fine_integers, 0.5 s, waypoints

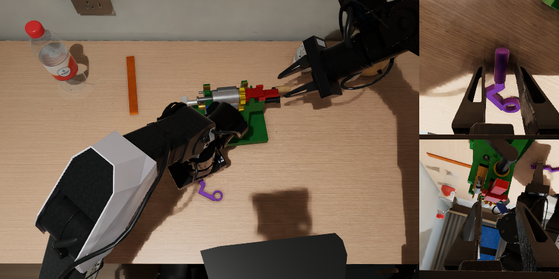R 394 -124 172, 7 70 -71, -96 -15 -24, 32. L 284 60 13, 3 2 -100, 36 -93 -1, 28. Camera 100 56 683, 37 -4 -93, -12 -99 0
39449,-12431,17245,-19181,14957,5315,3176,28360,5972,1327,-30692,-5772,-556,2848

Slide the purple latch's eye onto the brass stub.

40083,-15130,16286,-19510,10986,3656,4028,28451,5974,1236,-30654,-5752,-517,0
